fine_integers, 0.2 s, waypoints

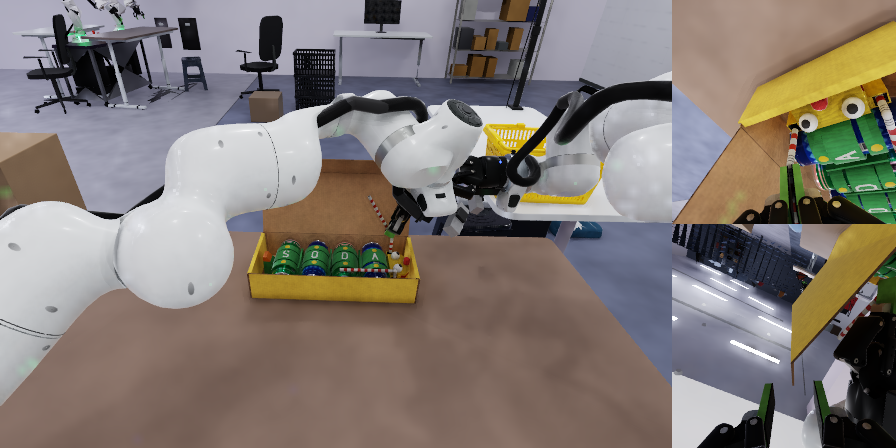R 686 -201 236, 2 100 0, -88 1 -47, 40. L 619 -116 112, 35 24 -91, -89 39 -24, 6. Camera -113 2 595, 84 1 -54, 2 -100 1
68551,-20131,23583,-13964,8557,8312,4025,61873,-11575,11246,-15327,22340,10,633

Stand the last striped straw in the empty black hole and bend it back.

68569,-20153,23586,-13974,8556,8309,3997,61990,-11639,10722,-15280,22334,-14,15
